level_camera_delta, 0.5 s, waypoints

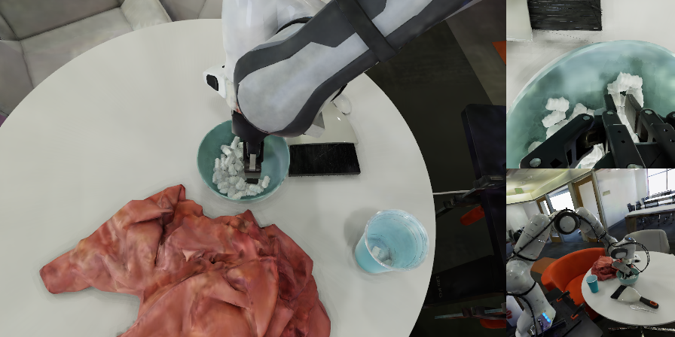R 1 571 273, -1 96 -28, -3 -28 -96, 17. Camera 606, 0 89 45, 100 0 0

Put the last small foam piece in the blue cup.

R498509500503499500501
